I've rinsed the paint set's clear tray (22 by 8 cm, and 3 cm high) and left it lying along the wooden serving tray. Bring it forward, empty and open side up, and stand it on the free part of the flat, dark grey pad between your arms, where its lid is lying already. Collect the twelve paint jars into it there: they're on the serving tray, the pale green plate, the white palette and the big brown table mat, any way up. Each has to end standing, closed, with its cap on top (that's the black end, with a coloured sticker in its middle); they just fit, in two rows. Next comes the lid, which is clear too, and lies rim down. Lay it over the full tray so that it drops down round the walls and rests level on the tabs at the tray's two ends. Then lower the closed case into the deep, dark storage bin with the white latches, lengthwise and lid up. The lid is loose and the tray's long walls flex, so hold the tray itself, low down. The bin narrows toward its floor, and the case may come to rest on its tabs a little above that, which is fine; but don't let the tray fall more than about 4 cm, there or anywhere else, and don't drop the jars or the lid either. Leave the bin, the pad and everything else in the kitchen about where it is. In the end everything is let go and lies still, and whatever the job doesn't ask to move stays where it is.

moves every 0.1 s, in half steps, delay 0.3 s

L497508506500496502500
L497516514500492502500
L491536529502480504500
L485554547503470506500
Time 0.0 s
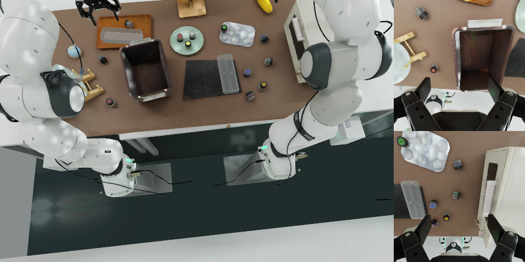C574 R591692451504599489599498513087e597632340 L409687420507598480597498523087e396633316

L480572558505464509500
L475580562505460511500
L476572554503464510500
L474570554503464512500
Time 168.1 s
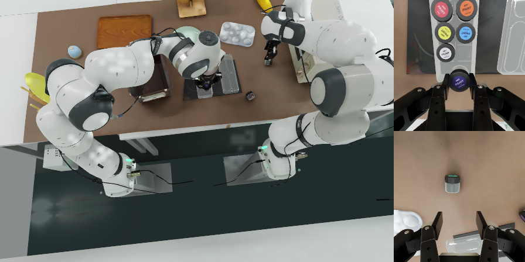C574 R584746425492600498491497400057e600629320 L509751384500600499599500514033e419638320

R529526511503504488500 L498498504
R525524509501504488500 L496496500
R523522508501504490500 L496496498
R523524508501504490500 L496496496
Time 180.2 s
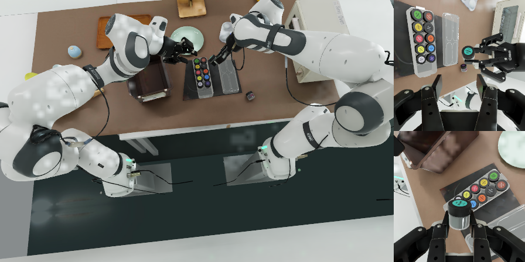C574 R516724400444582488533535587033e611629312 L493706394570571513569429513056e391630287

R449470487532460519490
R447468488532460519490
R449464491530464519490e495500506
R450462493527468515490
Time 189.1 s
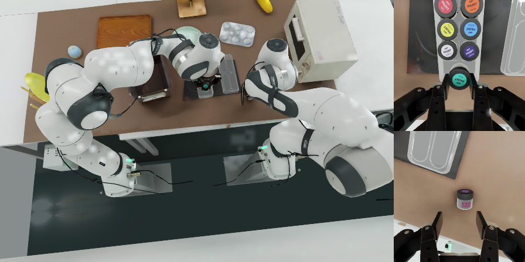C574 R565752374496600496589505545057e607640274 L508752383499600500599501516034e418638321

R507512515507504493500e483494508 L496498500
R502508516507502495500 L496498500
R498504516504502496500 L496498500
R496502516 L496498500
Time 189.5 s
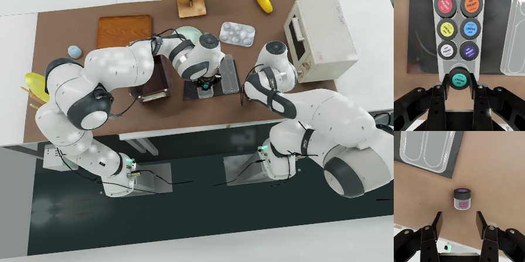C574 R566754374498600497590503543057e606640274 L508752383499600500599501516034e418638321

R495502514 L496498500
R495502514 L496498500
R495502512 L496498500
R497504508
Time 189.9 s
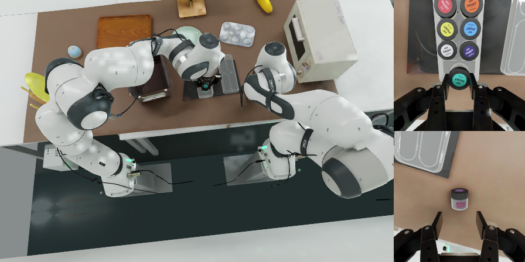C574 R567755374499600498590501543057e605640274 L508752383499600500599501516034e418638321

R497504506
R500502504
hold
hold
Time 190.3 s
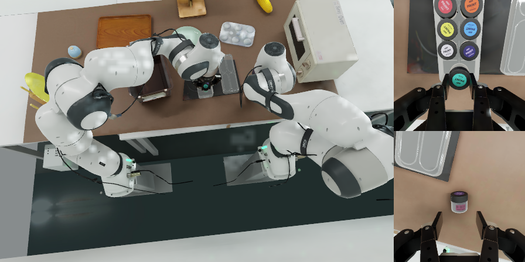C574 R566755376499600500591501542057e605640274 L508752383499600500599501516034e418638321

R498496502
R498496502
hold
hold
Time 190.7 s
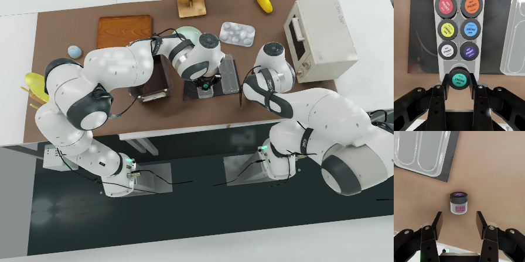C574 R566756376500600500591500542057e604639275 L508752383499600500599501516034e418638320

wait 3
R500506498 L502506500
R500514498 L502514500
R500528498 L502524500
R500542498 L502534500
R500538498 L506532503
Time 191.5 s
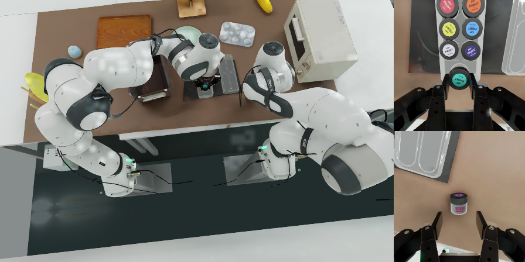C574 R566755376500600500591500542057e604639276 L507752383499600500599501516034e418637320

R500542496 L504528502
R498538496 L504524502
R498536496 L504520502
R498530496 L504518502
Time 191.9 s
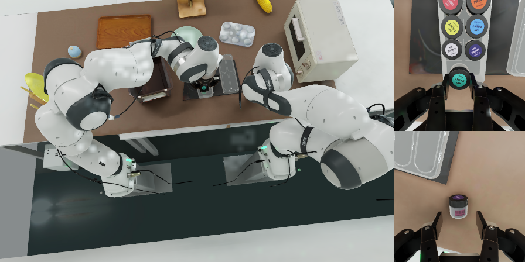C574 R566758377500600499591500542057e603637279 L506754382498600500599502515034e418637320

R498528496 L502516502
R498524496 L498514500
R498524496 L496512498
R499518494 L494510497
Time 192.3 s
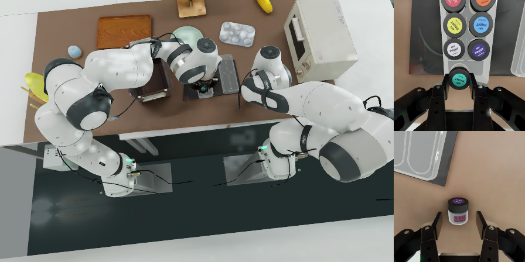C574 R566763377501600499590500543057e602635284 L505757381498600499599502515034e418637320

R499514494e481504488 L494506497
R499510494e484506484 L496502498
R500508496
R504506500
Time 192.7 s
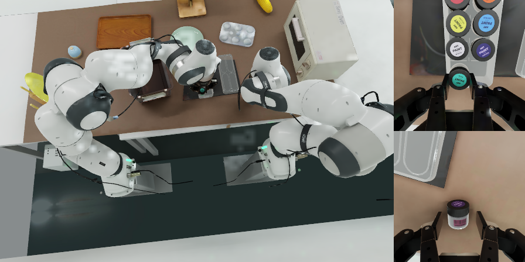C574 R566765377501600498590500543057e601634286 L504758381498600499599502516034e418637320

R504504500
R504504500 L504500500
R504502498 L504502500
R504500498 L504500500
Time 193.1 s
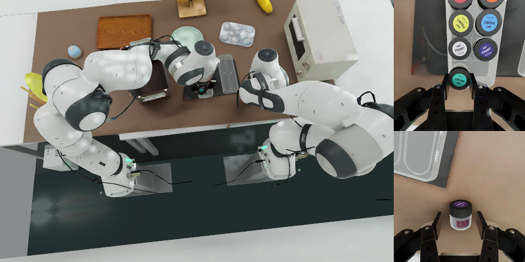C574 R565766376501600499591499542057e599634286 L503758380498600500599502516034e417637320

R504498498
R502496500
R502496500
R502496498
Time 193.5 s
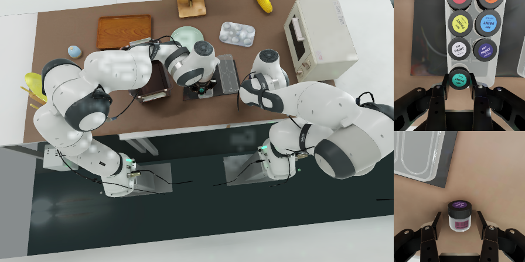C574 R566767376500600499591500542057e599634286 L503759380499600500599501516034e417637319

R502496498
R502496498
R502498496
R503500494
R505502492
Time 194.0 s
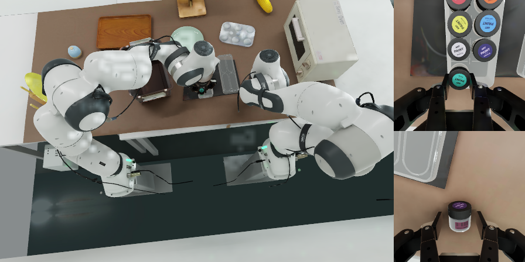C574 R566767376500600500591500542057e599634285 L503758381499600500599501515034e417637319

R505504492
R505506490
R505506490
R505506492
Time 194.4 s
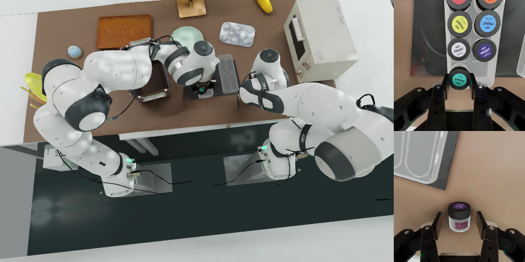C574 R565766377500600501590500543057e599635284 L503758381499600500599501515034e417637319

R505504492
R505504494
R505504494
R502504496
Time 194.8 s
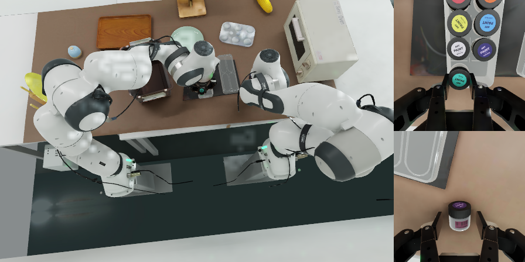C574 R565766377500600500590500543057e599635284 L503758380499600500599501515034e417637319

R502504496
R502504496500500500460 L500500500500500500514
R502504496500500500460 L500500500500500500512
R502504496500500500460 L500500500500500500512
R502504496500500500461 L500500500500500500506
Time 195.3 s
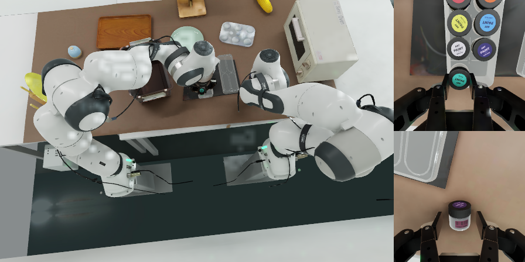C574 R566766376500600500590500543057e599635284 L503758380499600500599501515034e417637319

R502504496500500500468 L500492500500500498500
R502504496500500500468 L500482500
R502496496500500500468 L496454504501498490500
R505488494 L489428505504498482500
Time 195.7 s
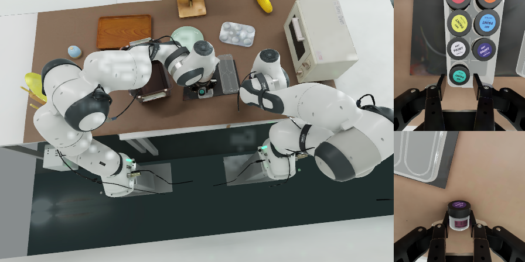C574 R566766377500600500591500543032e599635284 L503758380499600500599501515046e417637319

R503476494498496502490 L479410508506498477512
R501464494498494502490 L467404509509498473512
R496454498498492504490e511522455 L459406504509498473511
R481434506499484510490e519524454 L449396507512498465500
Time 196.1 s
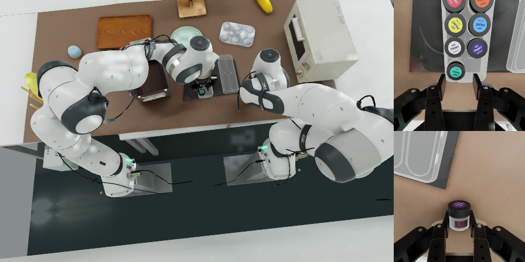C574 R565765377500600501591500543032e599635283 L505754381504600499599496516045e416636317

R468414517500476516490 L440384512512498457500
R453408531504472521490 L436388517512496457500
R437402544506470523490 L434398517512496463500
R425402548508470523490 L440408512511496467500
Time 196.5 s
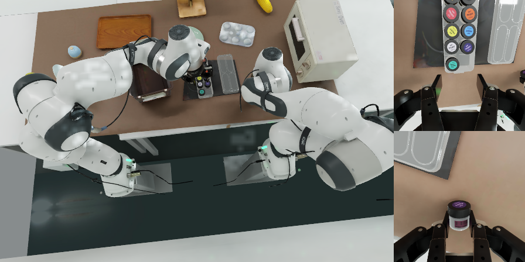C574 R567762373499600497588502547032e601638278 L502736383524597501596476516057e407631303

R433418545506476519490 L462442502508498477500
R431422547506476519490 L470446503507498475500
R427424549506474521490 L475442505505498472500
R420422552506472523490 L475434511505500468500
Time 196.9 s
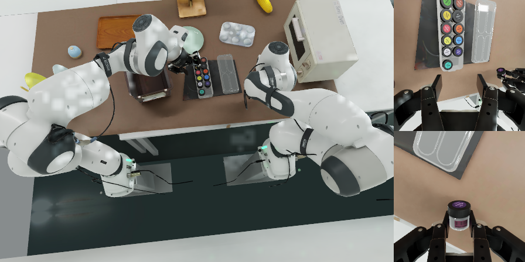C574 R563755374491600495580510559032e605640275 L493719388543590507589456516057e399630289

R407416559507466527490 L480436518505498466500
R397414564507462529490 L490442519506500464500
R416428558506472523490 L499466510503500474500
R411432563506470523490 L515494508502500482500
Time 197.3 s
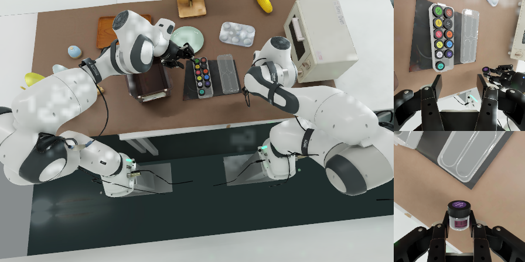C574 R557749375484599495571515569032e608639276 L489709391556582511581443515057e394630283

R405432567505466525490 L529514507501500486500
R417442566504474519490 L530518505501500490500
R410440571508472521490 L528526505
R404438576510470523490 L525530507
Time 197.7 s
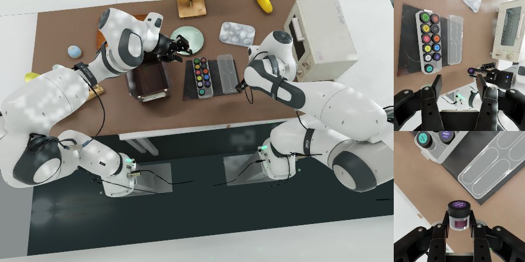C574 R548743377474596494556520580032e612638278 L489702394567573513572432514057e391630282

R418446572508476521490 L521526508
R412442575510474523490 L517522506
R405440579513470526490 L514516505
R418448574512478519490 L512512505
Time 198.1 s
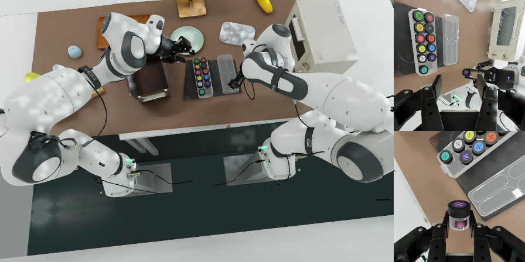C574 R539738379465593492540523589032e613636284 L491704394569571514570429513057e391630283

R412446575514476522490 L512510505
R405442579516472524490 L512510505
R420450574512478519490 L512510505
R414446577514478522490 L510508505
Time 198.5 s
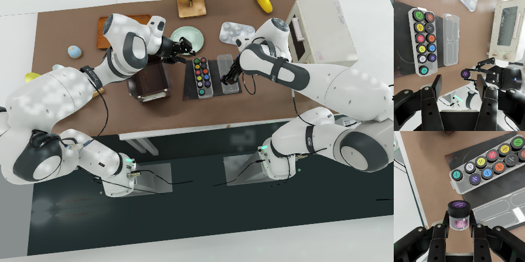C574 R531733381457590490526523594032e614634290 L492705394569571513570430513057e391630284

R405444581518476524490 L506504505
R420450576516482520490 L504498504
R414446576518480522490 L502494504
R410442575520476524490 L502492502
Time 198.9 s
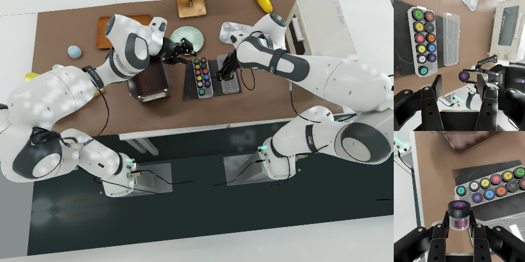C574 R521728384449585488509520598032e614632296 L493707394569571513570430514057e391630286

R422450572516482520490 L500496500
R424448571516484518490
R427448569514488516490
R427448567516488516490
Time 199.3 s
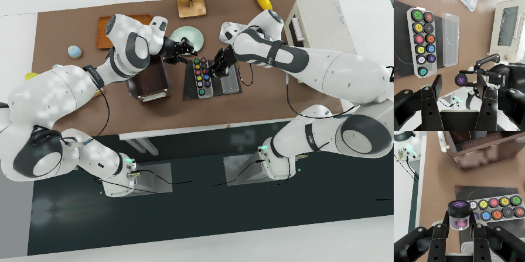C574 R513724385442580486496514599032e614631300 L493707395569571513570429513057e392630287

R439456564513494511490
R443460562511496507490
R447462561510498505490
R449462561510500505490
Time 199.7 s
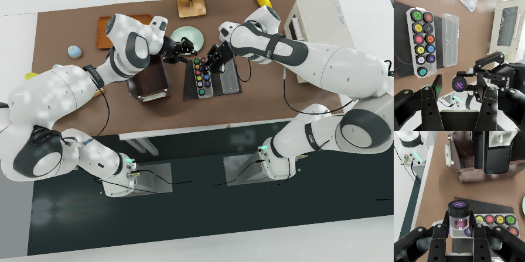C574 R505718386436575484484507598032e613630304 L493706395569571513570429513057e392630287

R451464561508500505490
R454466560508502505490
R458470560508502505490
R458470558506502505490
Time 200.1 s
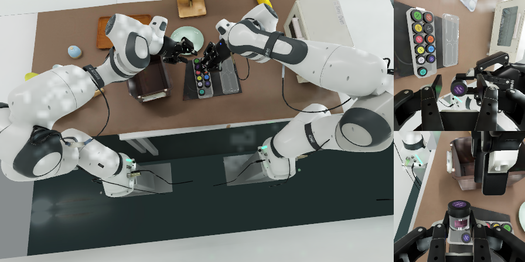C574 R502715386435574484480504598032e612630305 L493706395569571513570429513057e392630287

R456470558506504503490
R456470558506504503490
R460472558504504502490
R462476558504506500490
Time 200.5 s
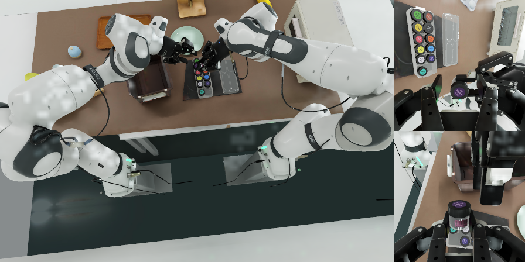C574 R500713386434573484479502598032e612630306 L493706394569571513570429513057e392630287

R466480559504506500490
R466480557504506500490
R468480557504506500490
R468480557504506500490
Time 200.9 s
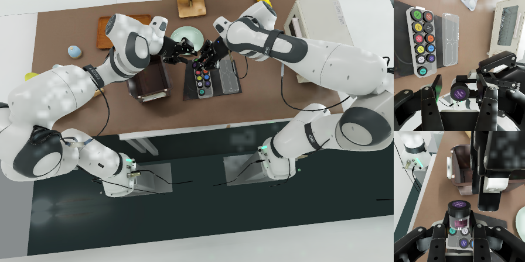C574 R499712387434573484478502598032e612630306 L493706394569571513570429513057e392630287

R468482553
R473486543
R481490532
R488490521
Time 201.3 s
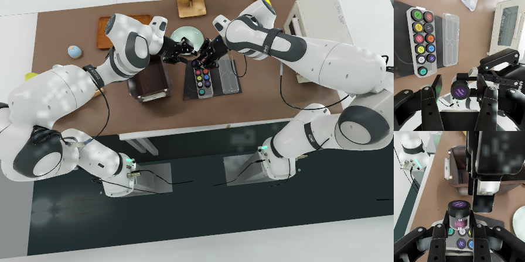C574 R498711389433573485479500598032e611630307 L493706394569571513570429514057e392630287

R495492510
R502492500
R507494495
R507496493
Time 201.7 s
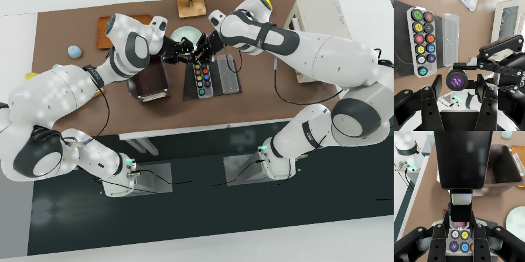C574 R494710394433573487481500598032e607629311 L493706394569571513570429514057e392630287

R507496491
R507496491
R507496491
R507496491
R509496493
R509498493
R509502493
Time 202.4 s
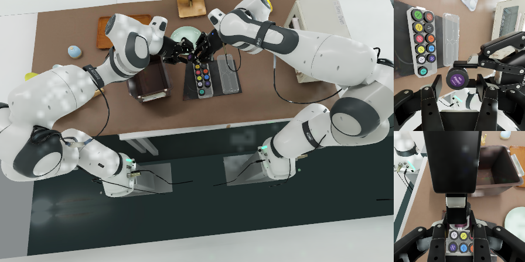C574 R494710395433573487481500598032e607629311 L493706394569571513570430514057e392630287

R507504495
R504504496
hold
hold
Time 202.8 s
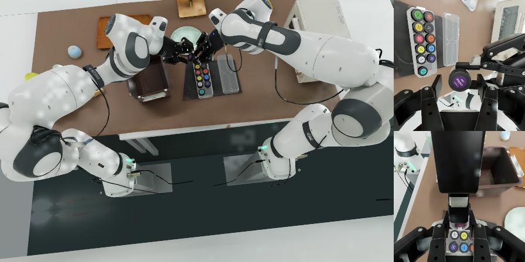C574 R494709394433573487481500598032e608629311 L493707394569571513570430514057e392630287

hold
hold
L500498500500500500460
L500498500500500500460
L500498500500500500460
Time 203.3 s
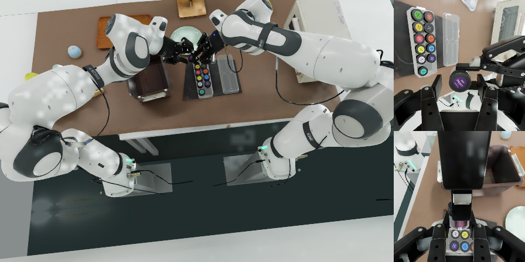C574 R495710393433573487481500598032e608629310 L493707394569571513570430514057e392630287

L500498500500500500460
L500500500500500500466
L500500500500500500466
R498500502500500500525 L500500500500500500466
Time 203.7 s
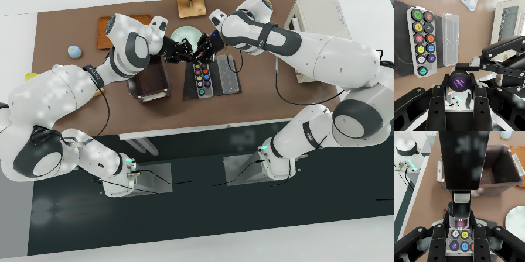C574 R495710393433573487481500598032e608629310 L493706394569571513570429514034e392630287

R498500502500500500525
R504492502500500500525 L498502500
R510486503500500500516 L496506500
R531472507498500498500 L492516499
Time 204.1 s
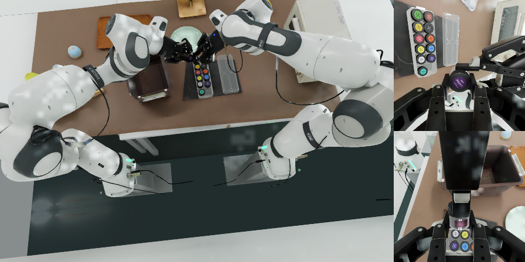C574 R495710393433573487481500598036e608629310 L493706394569571513570429514034e392630287

R549458509498500496500 L488524497
R573454516499502490500 L486536497500500504490
R588454519499504488500 L486544497499500510490
R587462517499504486500 L488544499501500512490
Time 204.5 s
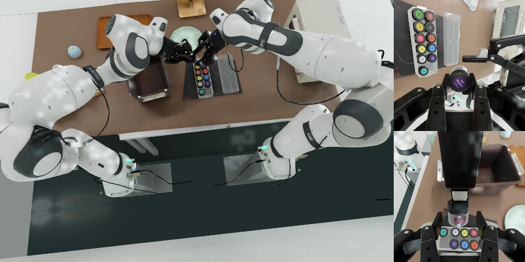C574 R497709394434574487481500598057e609629310 L493708394569571513570430514034e392630287

R591476517500506484500 L498548500500500518490
R592490520500506482500 L504556500501500526490
R594500522500506478500 L510562501499500530490
R573500518500506484500 L512550505499498526490
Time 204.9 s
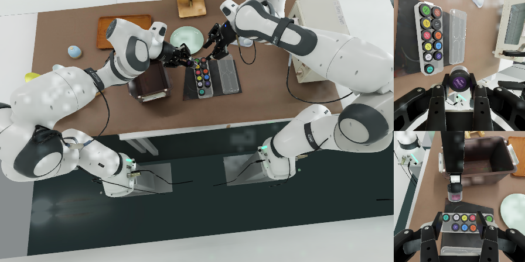C574 R507703397438577487482502598057e612630306 L491712392568573511571431515034e392630287

R573504518500506484500 L521550506499498528490
R577508518500506482500 L529548507499498530490
R588512521500506480500 L542548506496498534490
R573508518502504484500 L541538512497500528490
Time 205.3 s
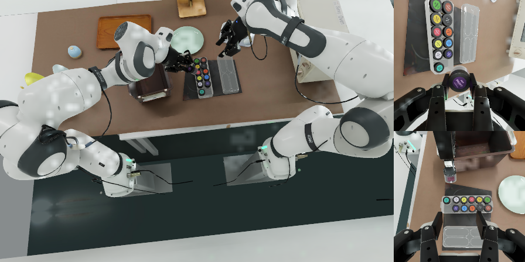C574 R521703400446584489486504599057e614631302 L492720389559580509579440514034e395630288

R575508518502506484500 L549538515497500528490
R579510518502506482500 L551540513497500530490
R588514519500506478500 L555542510495500532490
R571510513500504484500 L551534509495500526490
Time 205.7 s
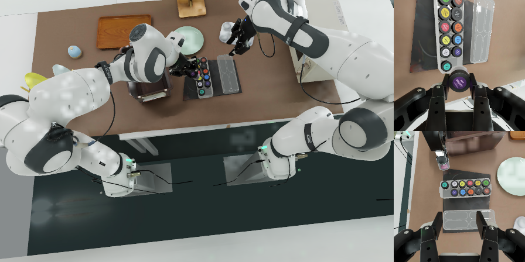C574 R533705403454588491489505599057e614631300 L495726386547588508587453515034e399630291

R573512516502506484500 L551536509493500525490
R577514518502506482500 L549540511493500529490
R588518519502506480500 L551544509495500534490
R571516513502504484500 L549536513495500526490
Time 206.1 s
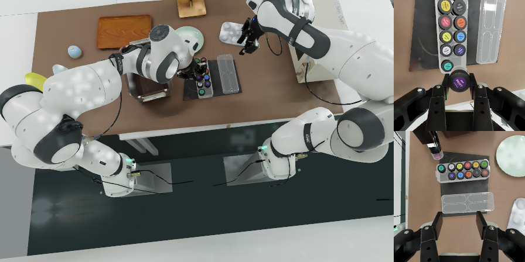C574 R545708406463592492493505600057e613631299 L501732385534594506593465515034e404630298

R573518516502506484500 L547542515496500524490
R577522516502506482500 L541548516495500526490
R587528517502506478500 L539556514495500530490
R571526513500504482500 L539546514498500524490
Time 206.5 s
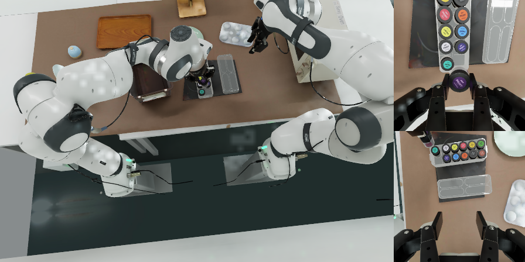C574 R555710409470595494496505600057e612631299 L505736383522598504596478515034e409631304

R571528513500506482500 L537546514498500520490
R575530516500506482500 L530544517498500518490
R582534521500506480500 L524544517500500518490
R568530519500504484500 L522536516501498514490
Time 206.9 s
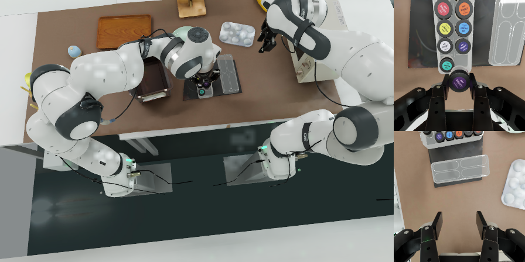C574 R568713412480598497501503600057e611631298 L509743382509600500598491515034e414634314

R560530520501504486500 L520530518503498510490
R552530521501504486500 L516522518503498508490
R548530523501504486500 L510518519503498506490
R540528522501502488500 L510514519505498507490
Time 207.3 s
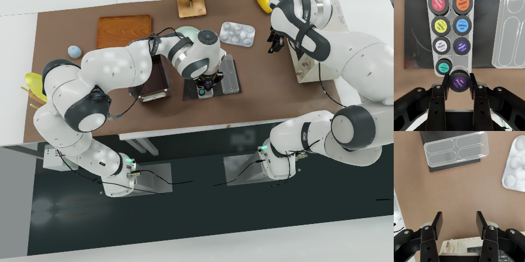C574 R579715413489599498504503600057e610631297 L511748382503600498599497515034e418637319

R534526524501502490500 L508514519505500507490
R526524521501502492500 L510512519505500507490
R522522520501500494500 L510512517505500507490
R520522518501500494500 L510512517506498505490
